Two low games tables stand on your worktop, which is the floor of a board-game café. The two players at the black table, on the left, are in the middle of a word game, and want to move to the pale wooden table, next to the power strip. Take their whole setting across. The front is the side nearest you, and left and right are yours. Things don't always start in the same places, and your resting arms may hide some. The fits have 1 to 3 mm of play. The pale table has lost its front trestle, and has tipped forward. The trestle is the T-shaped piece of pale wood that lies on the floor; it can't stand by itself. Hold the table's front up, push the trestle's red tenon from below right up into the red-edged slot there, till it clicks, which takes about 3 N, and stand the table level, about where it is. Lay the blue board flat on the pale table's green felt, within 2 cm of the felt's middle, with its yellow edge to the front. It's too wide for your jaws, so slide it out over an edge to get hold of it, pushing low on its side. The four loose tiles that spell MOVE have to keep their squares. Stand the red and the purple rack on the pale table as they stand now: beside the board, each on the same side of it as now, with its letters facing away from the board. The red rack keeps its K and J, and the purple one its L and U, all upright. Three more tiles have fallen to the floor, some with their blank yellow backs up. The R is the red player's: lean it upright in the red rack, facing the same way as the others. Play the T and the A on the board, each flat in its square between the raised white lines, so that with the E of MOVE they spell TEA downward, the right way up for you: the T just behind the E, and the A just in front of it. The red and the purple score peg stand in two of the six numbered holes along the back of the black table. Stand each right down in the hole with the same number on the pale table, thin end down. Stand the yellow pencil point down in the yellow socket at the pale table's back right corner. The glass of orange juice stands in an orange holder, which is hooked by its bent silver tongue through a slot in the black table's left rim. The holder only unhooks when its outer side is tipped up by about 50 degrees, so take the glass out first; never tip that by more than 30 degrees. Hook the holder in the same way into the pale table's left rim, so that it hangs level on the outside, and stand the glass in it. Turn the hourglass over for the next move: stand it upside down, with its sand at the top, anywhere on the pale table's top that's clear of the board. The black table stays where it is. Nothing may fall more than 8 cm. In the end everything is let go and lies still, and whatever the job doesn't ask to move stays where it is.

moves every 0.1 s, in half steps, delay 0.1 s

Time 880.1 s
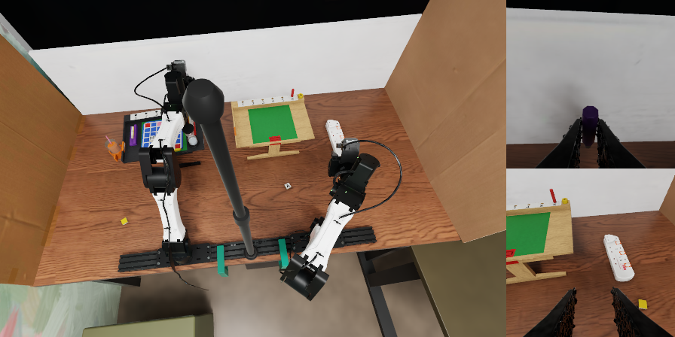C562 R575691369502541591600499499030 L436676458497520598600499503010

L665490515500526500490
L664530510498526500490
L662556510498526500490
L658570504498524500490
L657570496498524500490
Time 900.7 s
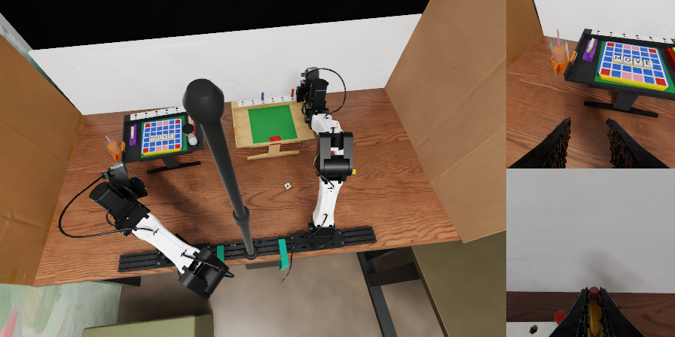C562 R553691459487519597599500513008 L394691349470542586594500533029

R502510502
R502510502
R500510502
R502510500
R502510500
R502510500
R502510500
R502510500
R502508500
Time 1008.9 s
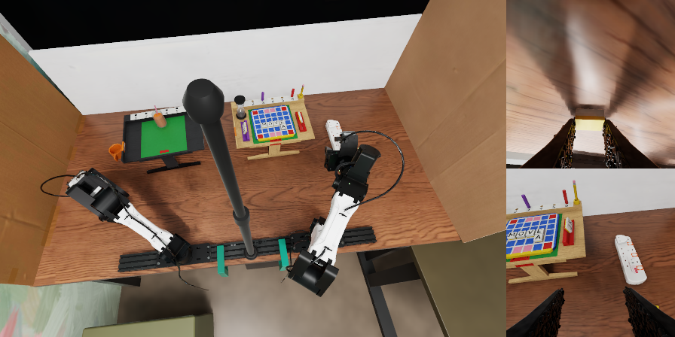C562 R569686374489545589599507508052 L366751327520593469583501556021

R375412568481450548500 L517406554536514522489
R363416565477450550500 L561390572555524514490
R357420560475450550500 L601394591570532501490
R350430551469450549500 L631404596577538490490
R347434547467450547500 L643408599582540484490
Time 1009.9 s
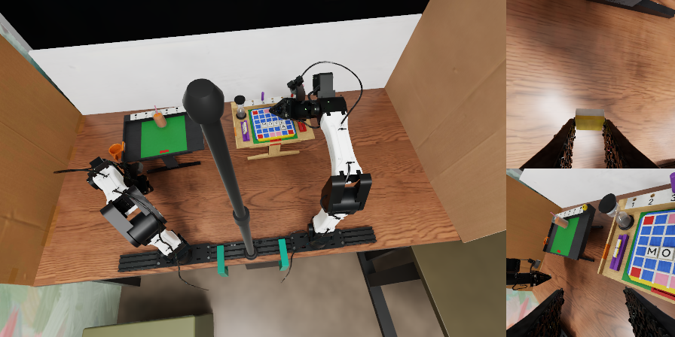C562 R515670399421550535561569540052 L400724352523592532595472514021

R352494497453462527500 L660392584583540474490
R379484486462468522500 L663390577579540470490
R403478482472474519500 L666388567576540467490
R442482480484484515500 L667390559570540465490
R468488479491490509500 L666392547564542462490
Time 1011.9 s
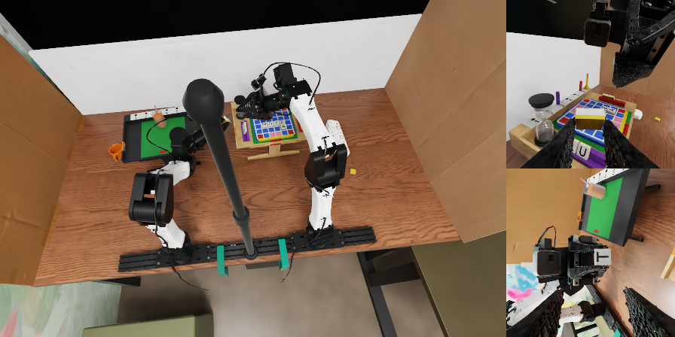C562 R489671398409542501540587529052 L478680400581489558558499418021

L507472489506504499490
L503476490506502499490
L501478492506502499490
L501486494
L500494496
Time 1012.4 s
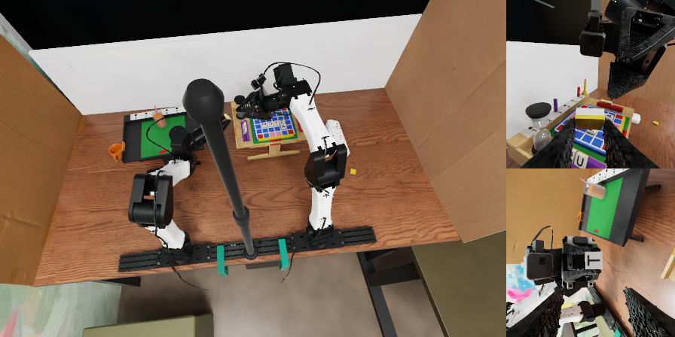C562 R489670398409542501540587529052 L478676399582487556557500418021

hold
hold
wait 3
R486508501
R472512503498502498500
R462518502
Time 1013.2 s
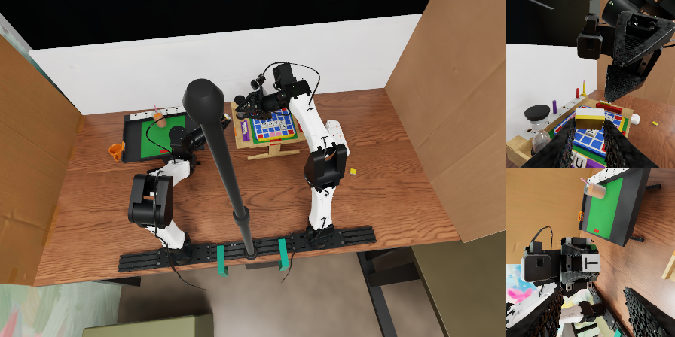C562 R488670398409541501540587530052 L479676399582486556556501417021

R462528502495502493500
R472536503493504493500
R477540508495506493500
R481536508495506493500
R483538504493506493500
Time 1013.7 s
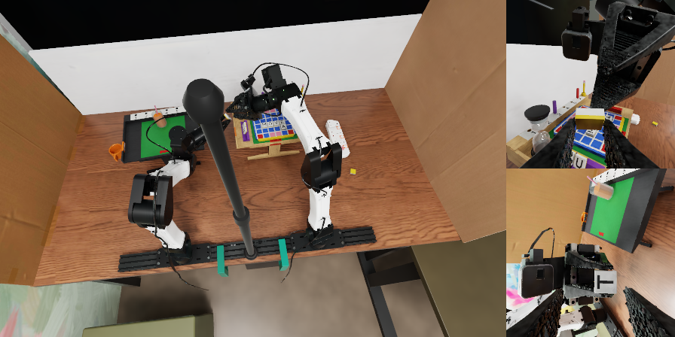C562 R480671398409541500539587531052 L479676399582486556556501417021

R490532503495504493500
R498532504495504493500
R504530504495504493500
R504528504497504494500
R504528504496504496500
R504528504496504496500
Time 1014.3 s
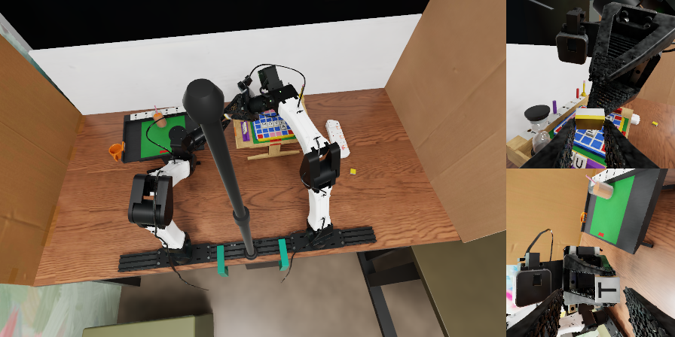C562 R477672398409541500539587531052 L479676399582486556556501417021

R504520502
R502506502
hold
hold
hold
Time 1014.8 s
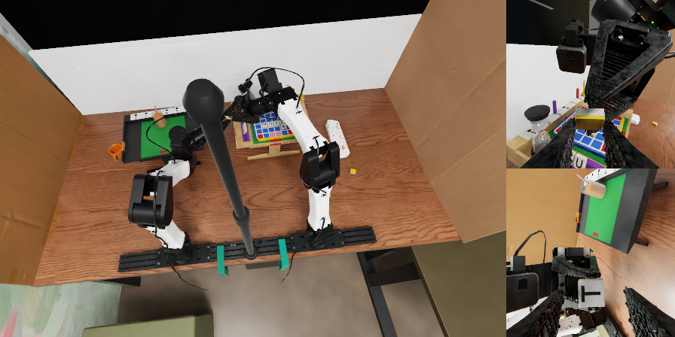C562 R478676399410543501542586528052 L479676399582486556556501417021

R502496498500498500460
R502496498500498500460
R500494498502498500479
R502498502502500498490
R502498502502500498490
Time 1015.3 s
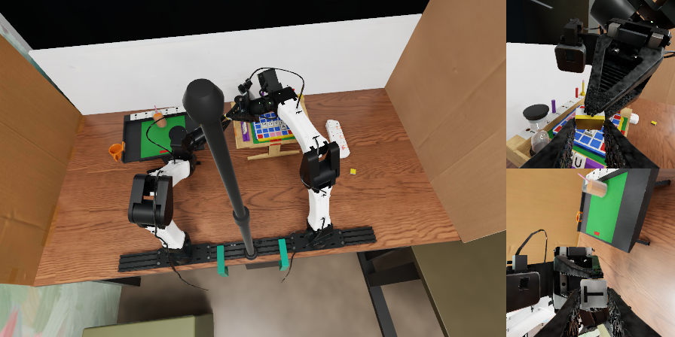C562 R478675398410543500541587528021 L479676398582487555556500417021

R502498502502500498490
hold
hold
hold
hold
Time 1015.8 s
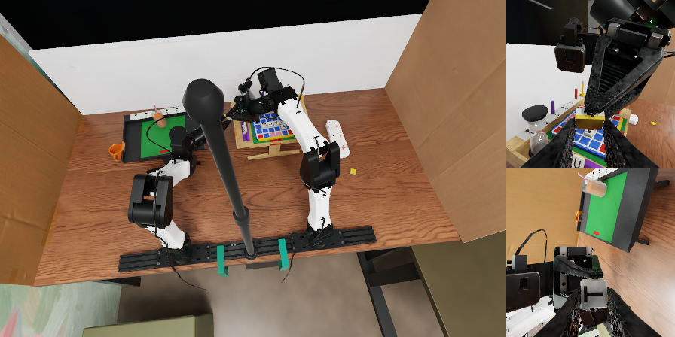C562 R478675398410543500541587528021 L479676398582486555555500417021

hold
hold
hold
L500502500500498502517
L500502500500498502517
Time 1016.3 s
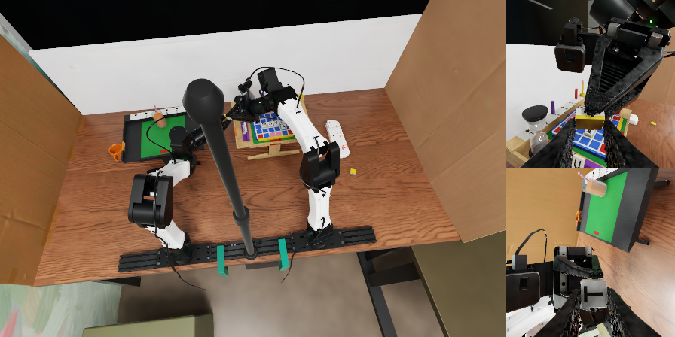C562 R478675398410543500542586529021 L479676398582486555556501417023

L500502502500498500511
R500494498 L498504502
R500492496 L498506504
R498492496 L500506504
R498492496 L469500487500498500500
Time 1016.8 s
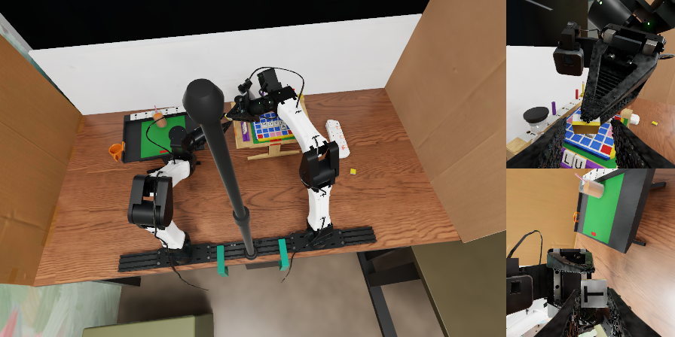C562 R478676399410544500543586529021 L479675398582486555556502417036

R498492496 L439492470504496500500
R500492498 L400492470498484502500
R500492498 L384496478492474503500
R507504487509504495490 L365500486483460504500
R517518476517506488490 L352504491481450506500
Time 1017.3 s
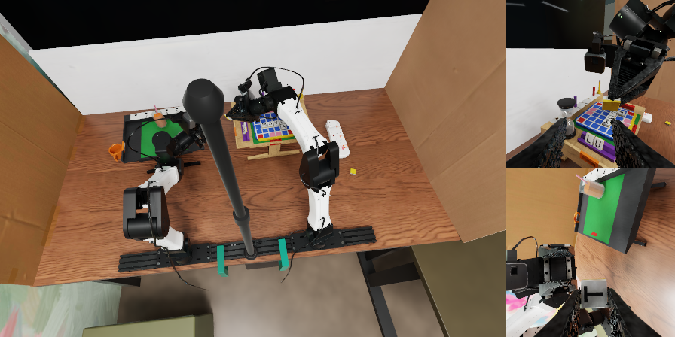C562 R478676399410544501542586529021 L461673396573488567568501426036

R537562468525512472490 L345502480485444511500
R550594465534516461490 L342502472487440513500
R564624462537518451490 L346512454485438513500
R574640461536518445490 L349520443483436512500
R585644458534516443490 L359528426479436514500
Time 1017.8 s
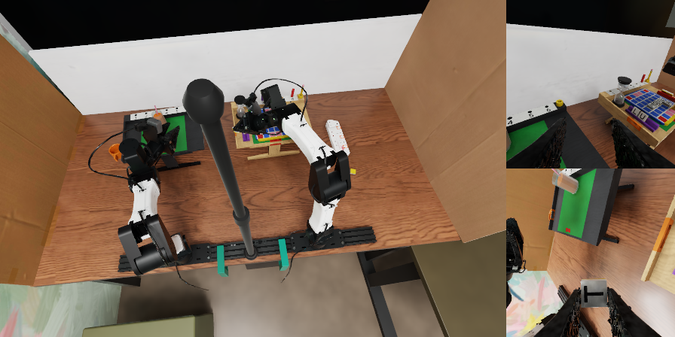C562 R485690392419557514558573537021 L428675389540505592592494460036

R591640457536514441490 L366534414477436514500
R597632451534512441490 L379540399475438514500
R602628448532510441490 L391548389473438511500
R608624444530508443490 L409556380469442509500
R612622443530508443490 L424558378469444509500
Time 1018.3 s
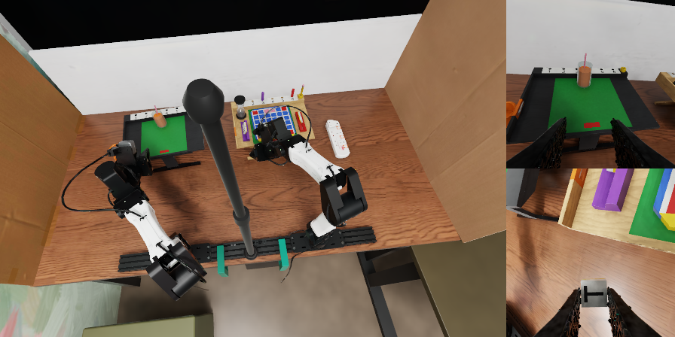C562 R501716381442576530579543543021 L402682367495526596600494507036

R610616441526506444490 L449554402473458507500
R608608440524504444490 L469548429478470504500
R598596449521504450490 L484534462484486500500
R589588455519502456490 L489524485490494499500
R569584469512502465490 L494516495
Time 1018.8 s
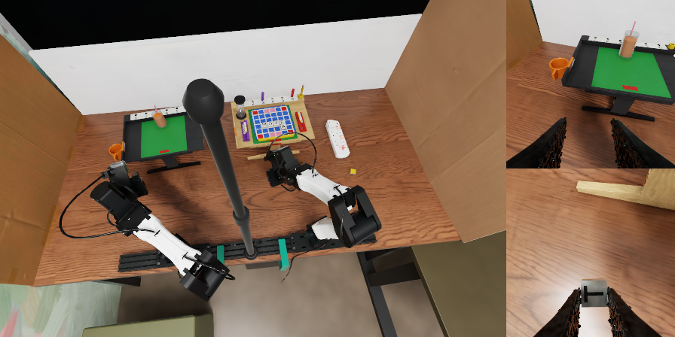C562 R518736369465584542588514545021 L395689350470539587595500532036

R555584475505502470490 L498514498
R536572481500502478490 L498514500
R530566479496502483490 L498514500
R524546480497500488490 L498514500
R522532482497500488490 L500512500
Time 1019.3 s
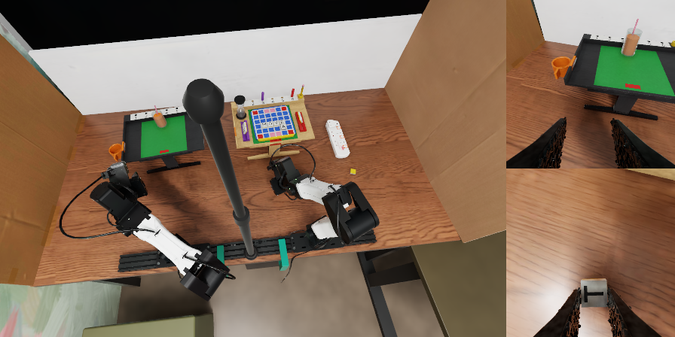C562 R523747367473585546589504545021 L394689349469540587594502533036

R522526482497500488490 L500510500
R522524484499500490490 L502504502
R522522484499500490490
R522522484497500490490
R517518488499502492490
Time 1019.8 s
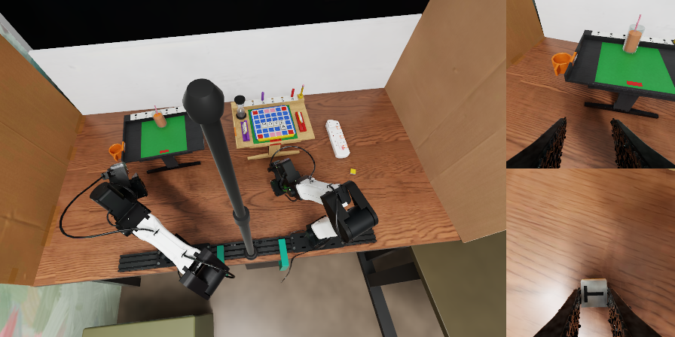C562 R524749366474585545589503545021 L394691349469541586594501533036

R511510493499502494490
R509508495
hold
hold
hold
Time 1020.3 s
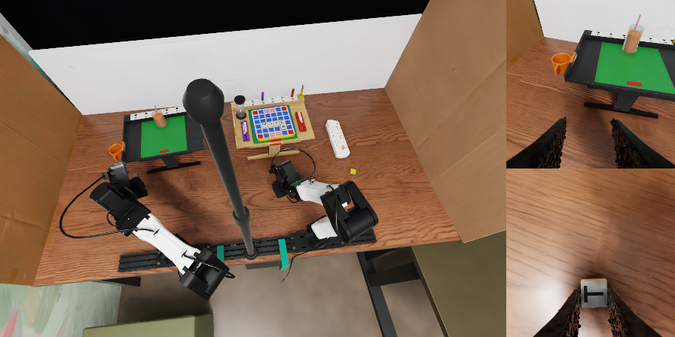C562 R525750365477586545590500545021 L394691349470541586594500533036

hold
R498500498500500500520
R498500498500500500520
R500500498500500500513
hold
hold
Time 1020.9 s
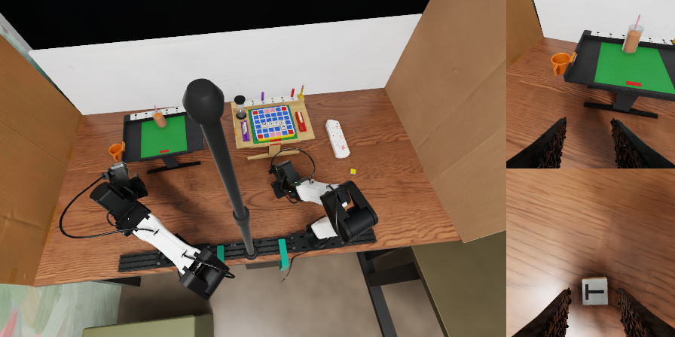C562 R525751365478586545589500545040 L394691349470541586594500533036

hold
R488466519511500507500
R478432538523500514500
R481408546531498515500
R487396549533494513500
R490426541523470494500
R492456535511448475500
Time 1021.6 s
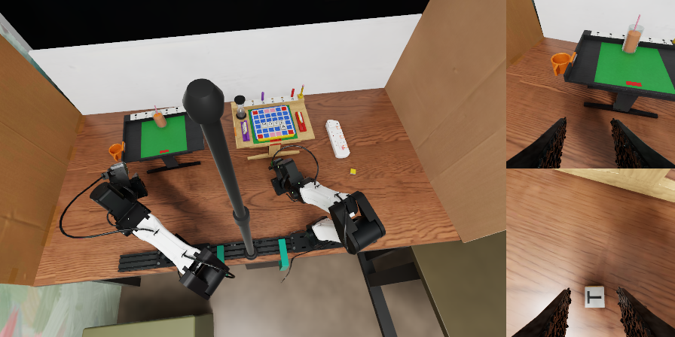C562 R524742368473580554588498547040 L394691349470541586594500533036

R489476527504428464500
R485480525504414462500
R483474524507406469500
R483470524507402475500
R483468524508398481500
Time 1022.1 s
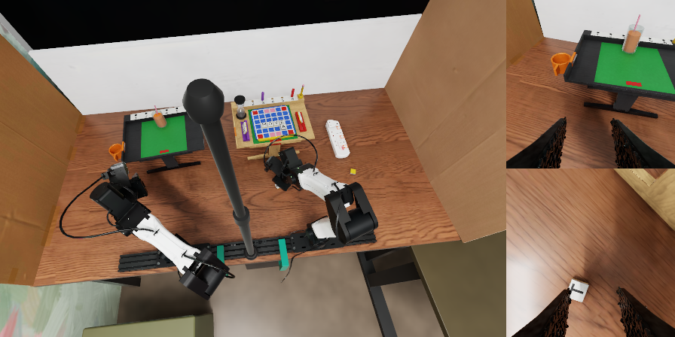C562 R526741369475589537558483579040 L394691349470541586594500533036

R483466524510396485500
R483462524513394493500
R483462524514392499500
R483462524515394508500
R484464522515396512500
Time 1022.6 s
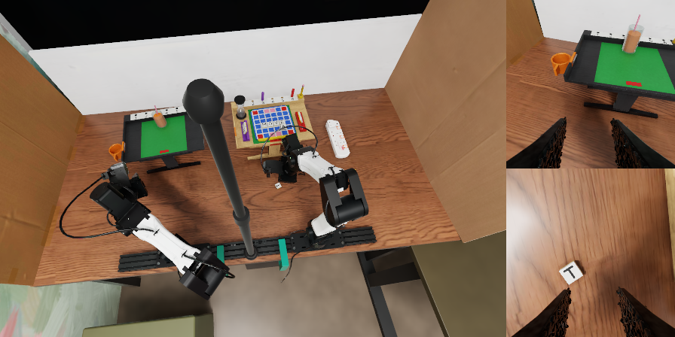C562 R527739370470594516500483599040 L394691349470541586594500533036

R486482519509416515500
R486500517503436514500
R486516501497460512500
R483520490495474510500
R484508494497486510500
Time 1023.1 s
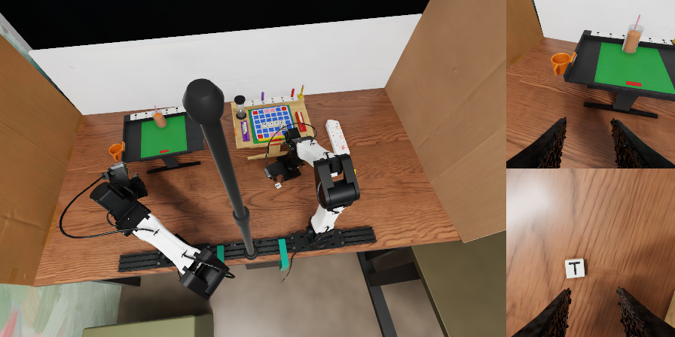C562 R526741369465594498459486590040 L394691349470541586594500533036

R486502497497492510500
R488498499499496510500
R488496499499498510500
R488498497497498510500
R490498497497498510500
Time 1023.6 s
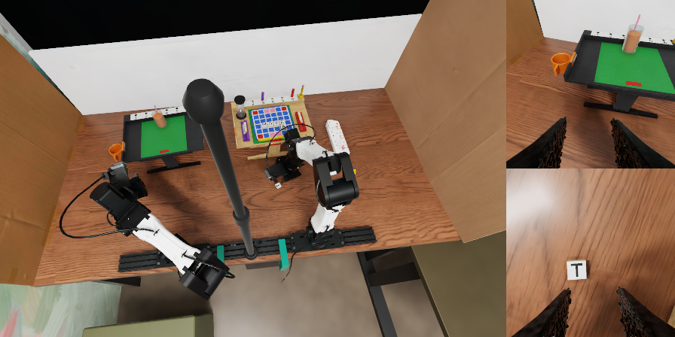C562 R526742369464593497455486588040 L394691349470541586594500533036

R490498497497500508500
R494500497
hold
hold
hold
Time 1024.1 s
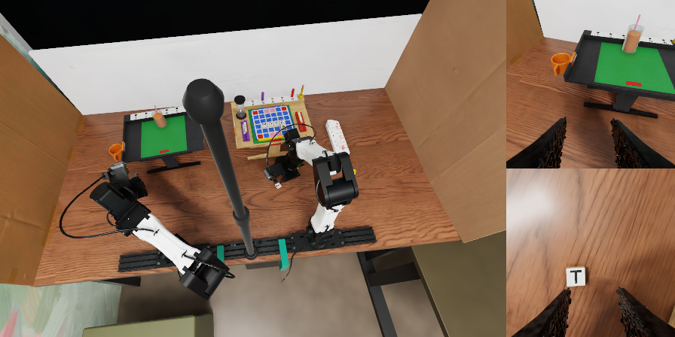C562 R525741368461592495455485588040 L394691349470541586594500533036

hold
hold
R502520496492500497500
R503538490484502494500
R505544488480502494500
R503538490484502496500
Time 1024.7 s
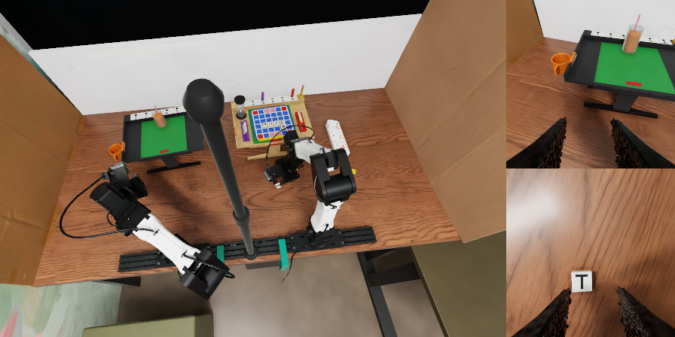C562 R525746367462592489455492589040 L394691349470541586594500533036

R503528494488502497500
R503522494490502497500
R500512500
R500504504
R499498506
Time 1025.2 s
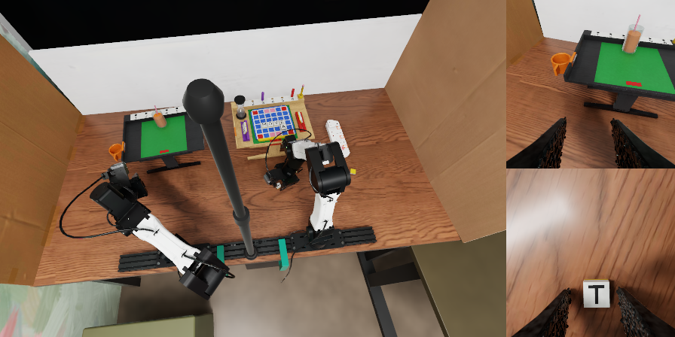C562 R526751364464591481455501589040 L394691349470541586594500533036

R499498506
R499498506
R499498506
R499498506
R499498506
R499498506
R499498506
R499498506
R499498506
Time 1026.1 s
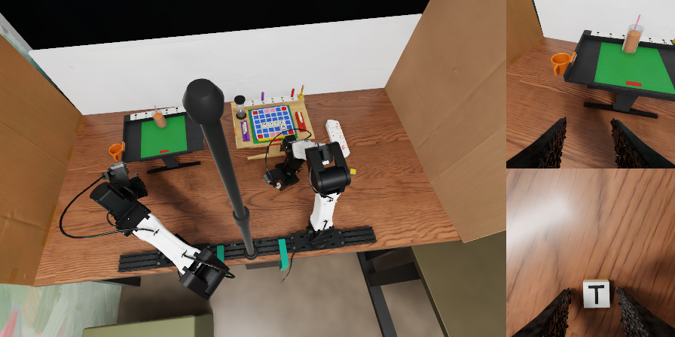C562 R526751364464591481456501590040 L394691349470541586594500533036

R499498506
R500498504
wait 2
R500500504502498500470
R500500502502498500470
R500500502502498500486
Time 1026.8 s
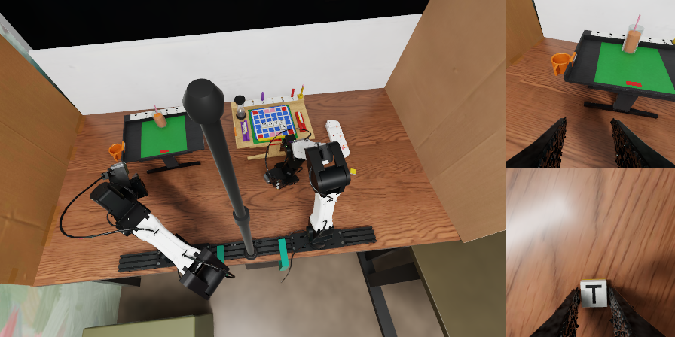C562 R525751365464591481456501590023 L394691349470541586594500533036

R502500500500498500490
R500500500500500500490
R500500502502500500490
R496476518512500501490
R493452533522500504490
R494424544528508503490
R497402546528516501490
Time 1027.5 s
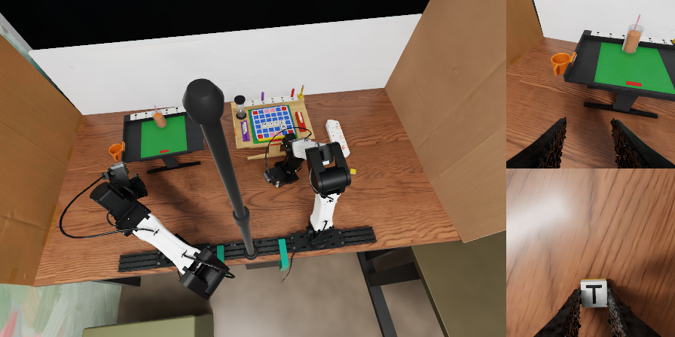C562 R525749367463592486456496590021 L394691349470541586594500533036

R507388551517542494490
R517384554505566490490
R524380557501584490490
R533376552499594490490
R536378546499598494490
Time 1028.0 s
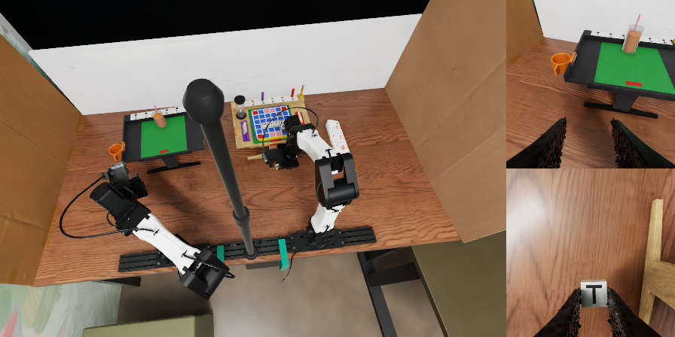C562 R525727378465594504483489598021 L394691349470541586594500533036

R536380544500602496490
R533402556500602500490
R529420567498604502490
R523442591499604506490
R517462608499604508490
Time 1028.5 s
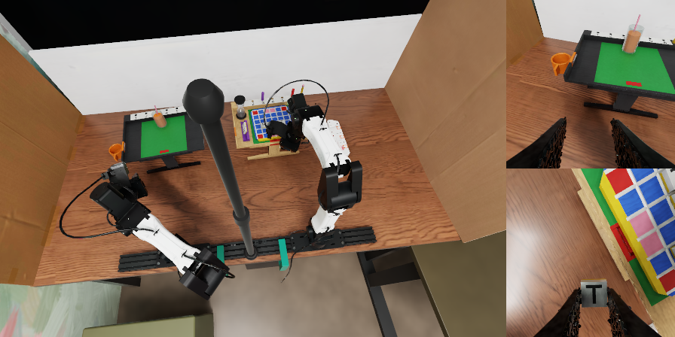C562 R529706390474594523540489591021 L394691349470541586594500533036

R512482620501602512490
R508486625504602517490
R504488623508598521490
R502492617510596523490
R502498597508584521490
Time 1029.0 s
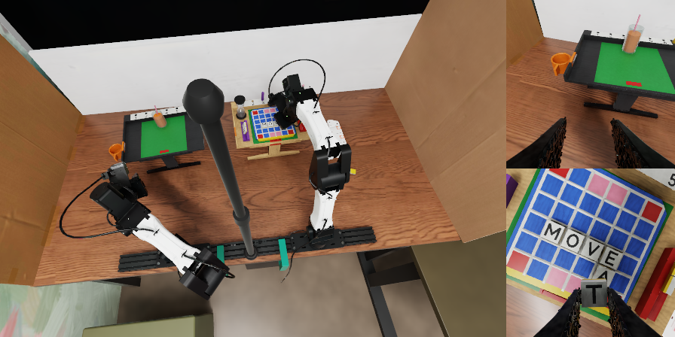C562 R529703415483590539585493552021 L394691349470541586594500533036

R504502581506572519490
R503512553501550512490
R501520532499532506490
R501534512494518499490
R500542502490510497490
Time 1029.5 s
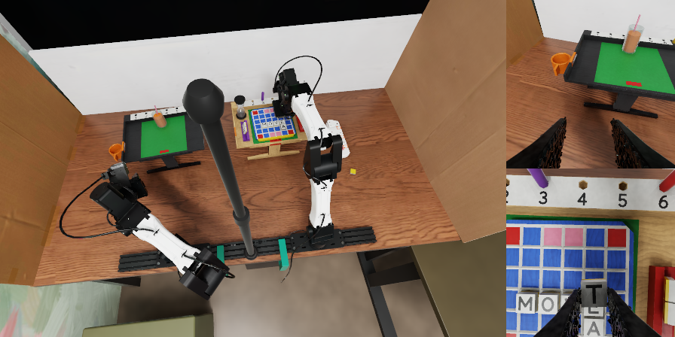C562 R529706428490589544598501520021 L394691349470541586594500533036

R498532500494506495490
R498518498
R498510498
R498510496
R498510496
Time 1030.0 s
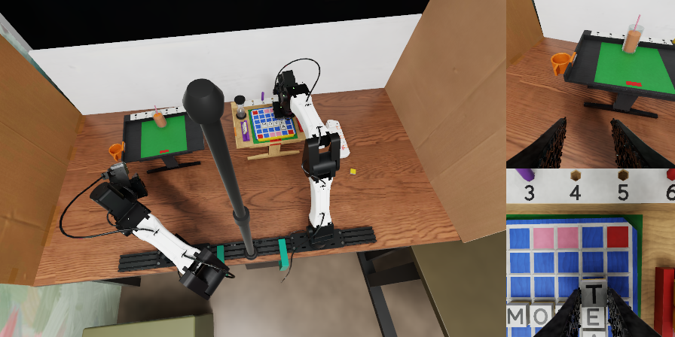C562 R530710429491590542598502517021 L394691349470541586594500533036

R498510496
R499510494
R501510494
R502506496
hold
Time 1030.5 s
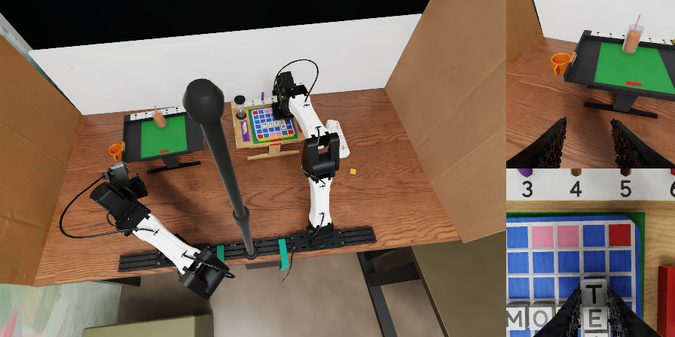C562 R529711428493590542599500516021 L394691349470541586594500533036

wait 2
R500504500498500502490
R500510500
R500514500496500500490
R500518500
R500516500
R500514500
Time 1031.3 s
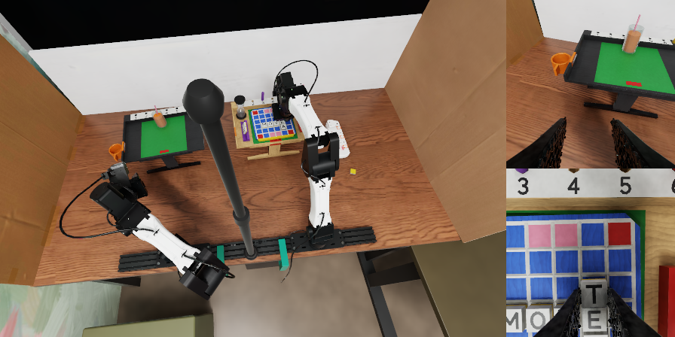C562 R529712428493591542599500516021 L394691349470541586594500533036

R500512500
R500512502
R500512502
R500512502
R500508502
hold
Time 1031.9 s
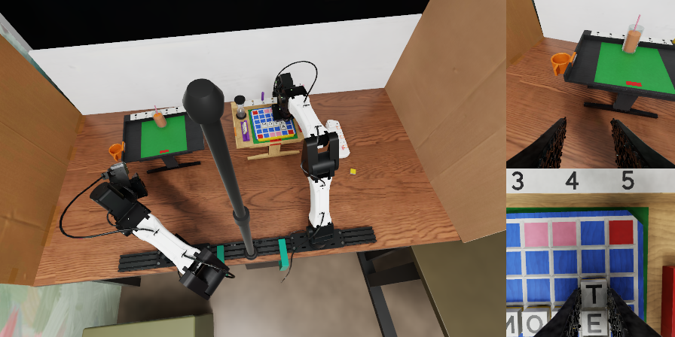C562 R529713428494591541599500516021 L394691349470541586594500533036

hold
R500502500498500502514
R500502500498500502513
R498502502498500502508
hold
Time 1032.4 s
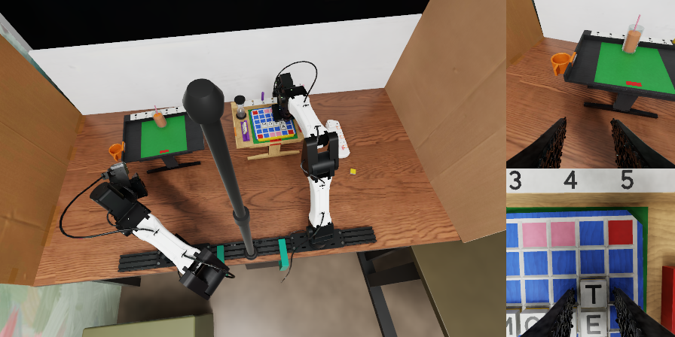C562 R530713428494591541599499516033 L394691349470541586594500533036

hold
hold
R498468496508498503500
R499436494514498503500
R513408487520500506500
R526382480523502506500
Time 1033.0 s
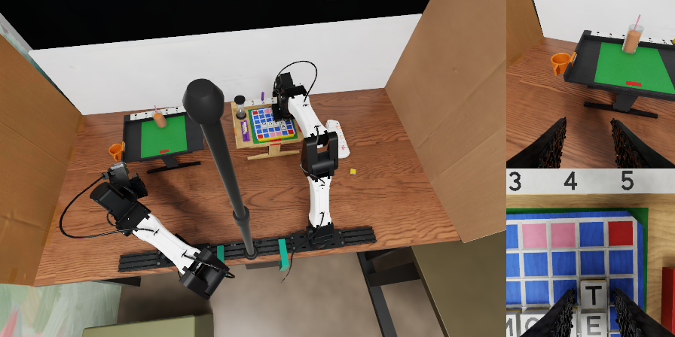C562 R529713428494591540599499516033 L394691349470541586594500533036

R562388460516508506508
R602414442504514502508
R634450429492518501500
R641480422484516498500
R637490419480512498500
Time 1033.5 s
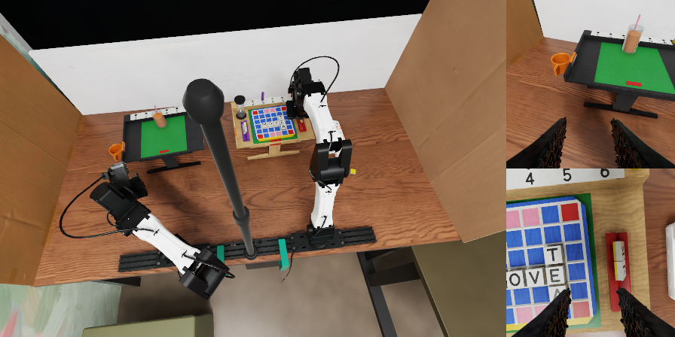C562 R546703420497592538600501506040 L394691349470541586594500533036

R631488419482510498500
R628506422480510498500
R626526424478510498500
R622544430480508498500
R617556435482506496500
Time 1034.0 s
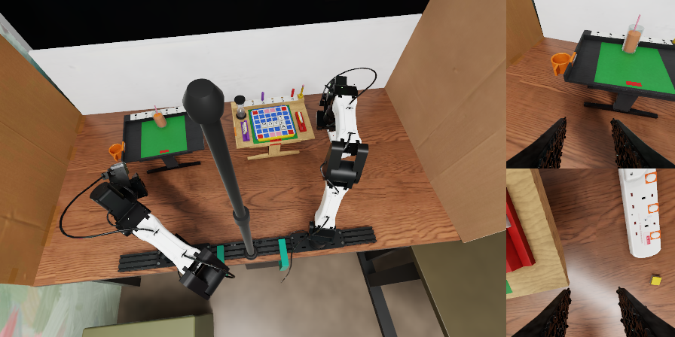C562 R574709405501598518600500491040 L394691349470541586594500533036

R613568435482506496500
R613574437482506496500
R611584431478506496500
R610588427476506496500
R599580432477506494500
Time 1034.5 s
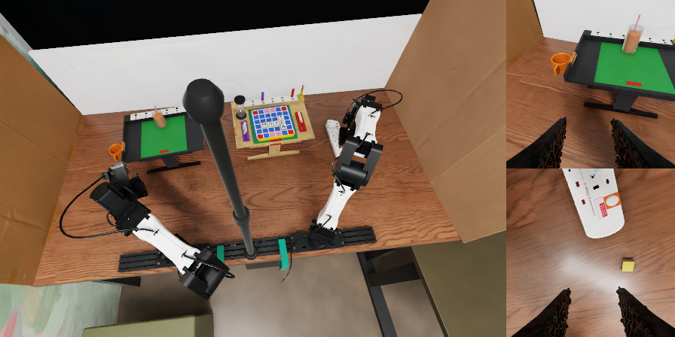C562 R597725393501600504598500481040 L394691349470541586594500533036

R593572437479504494500
R569558455482500496500
R550550465484498496500
R520536484490494497500
R502522496494492497500
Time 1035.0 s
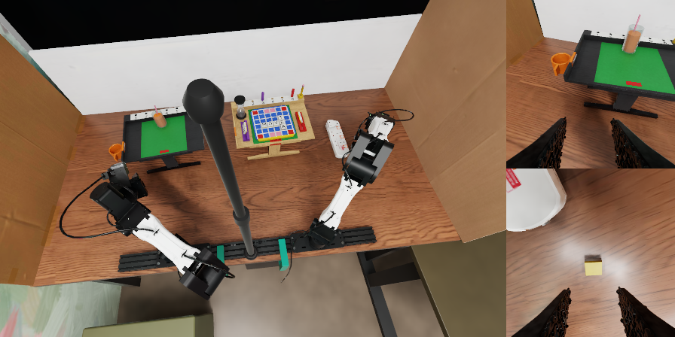C562 R611740384499600490597499476040 L394691349470541586594500533036

R500508496496494498500
R502500496498494496500
R504496496498494496500
R504494496500494496500
R504494496500494496500
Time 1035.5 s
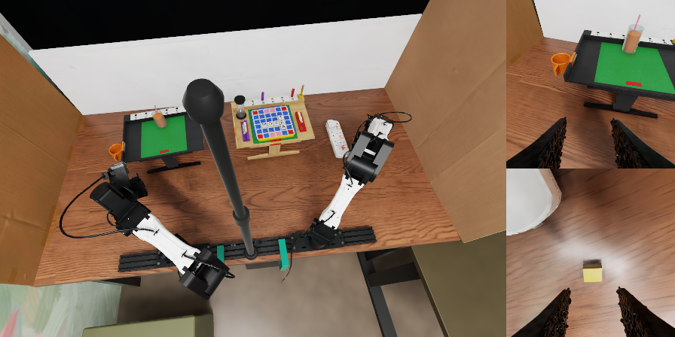C562 R611743384498599488597499477040 L394691349470541586594500533036

R504494496500496496500
R504494496
R502494498
R502494498
R500494498
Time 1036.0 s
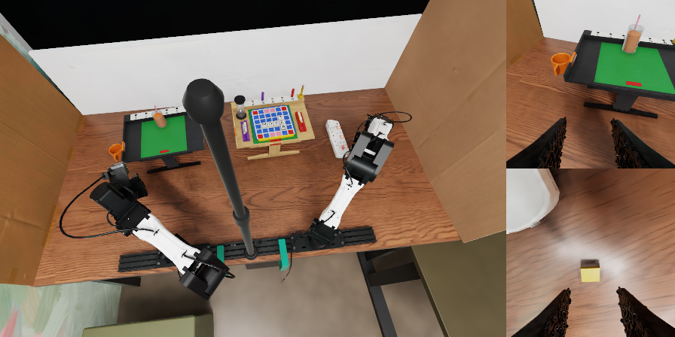C562 R611743383499599488598498479040 L394691349470541586594500533036

R500494500
R500492500
R500492502
R500492502
R500490502
R500492502
R498514498496502502500
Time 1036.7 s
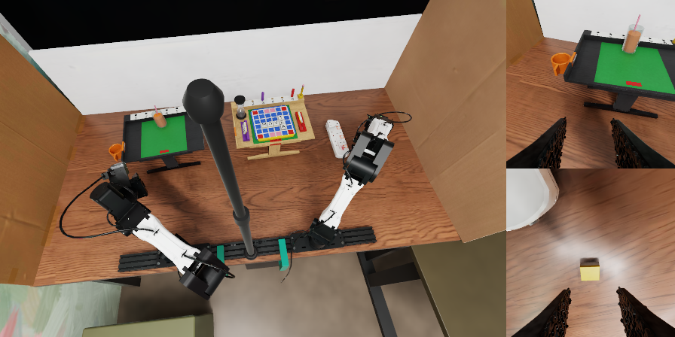C562 R611743383500599488598498479040 L394691349470541586594500533036

R497536492489502507500
R495546489487502509500
R493556487483504510500
R493558485483502510500
R495554487485502509500
